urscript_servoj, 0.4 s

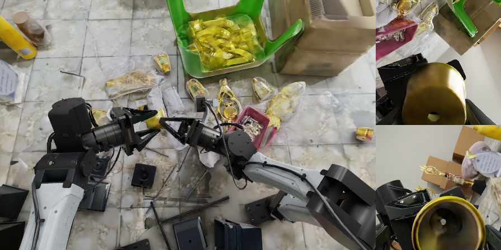R joints 33 88 31 71 -20 78, 321 5 265, 58 78 22, 36 0 -93, 81. L joints -15 86 72 -29 57 -93, 327 36 269, 17 -91 -38, 70 -16 69, 48. Camera 148 1 765, 28 -9 -96, -30 -95 0
servoj([0.5717, 1.5390, 0.5356, 1.2392, -0.3516, 1.3633]) # right
rq_move(44) # right
servoj([-0.2595, 1.5044, 1.2604, -0.5102, 0.9942, -1.6249]) # left
rq_move(130) # left

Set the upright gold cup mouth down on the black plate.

servoj([0.4489, 1.3720, 0.3769, 1.1670, -0.4759, 1.2953]) # right
rq_move(43) # right
servoj([-0.2213, 1.5239, 1.3147, -0.6412, 1.0398, -1.5158]) # left
rq_move(245) # left
